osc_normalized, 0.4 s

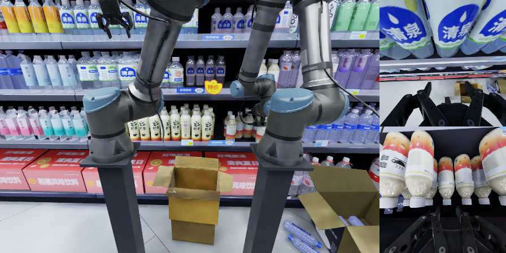R 506 -354 194, 92 0 -40, 0 100 0, 47. L 371 358 604, 45 -2 -89, -2 -100 2, 88. Camera -575 -2 561, 92 3 -40, 3 -100 0

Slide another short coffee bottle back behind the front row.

[0.151, -0.001, -0.068, 0.000, 0.000, 0.000, -0.08, 0.000, 0.000, 0.000, 0.000, 0.000, 0.000, -1.00]
